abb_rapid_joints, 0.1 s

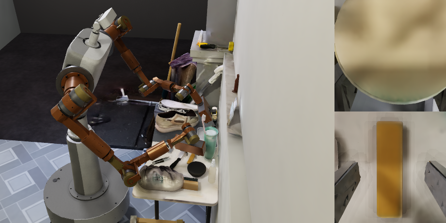R joints 154 -84 -98 -76 33 97 -43, 501 -118 34, 11 36 -93, 96 -29 0, 46. L joints 25 98 -59 -73 6 88 -55, 613 157 60, 53 4 -85, 9 -100 1, 34. Camera 519 -1561 1300, -9 82 -56, 99 10 0
T_ROB_R: MoveAbsJ [153.5,-84.5,-97.7,-75.9,33.1,96.6,-43.3], vmax, fine, tool0;
T_ROB_R: g_MoveTo 46.4;
T_ROB_L: MoveAbsJ [24.9,98.1,-59.1,-72.6,6.3,88.0,-54.6], vmax, fine, tool0;
T_ROB_L: g_MoveTo 34.2;

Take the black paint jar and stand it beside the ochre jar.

T_ROB_R: MoveAbsJ [153.2,-84.6,-97.6,-75.2,33.1,95.6,-43.6], vmax, fine, tool0;
T_ROB_R: g_MoveTo 44.6;
T_ROB_L: MoveAbsJ [25.2,97.4,-58.2,-71.6,5.8,86.9,-55.8], vmax, fine, tool0;
T_ROB_L: g_MoveTo 0.0;
